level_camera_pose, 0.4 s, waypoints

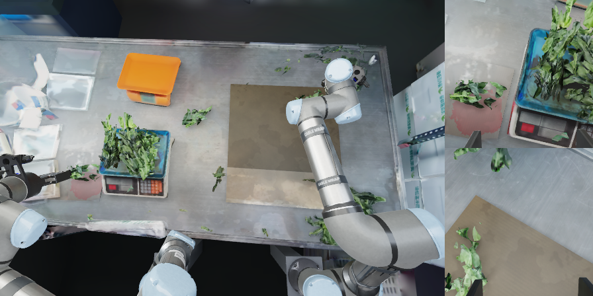R 437 916 448, 36 92 13, 47 -6 -88, 87. L -615 752 107, -6 93 37, 99 0 16, 87. Camera 1137, -5 97 25, 100 5 0
R609729362536592513547494412087 L346688277494593537599500516087

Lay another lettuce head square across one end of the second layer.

R588753381548587512526499404088
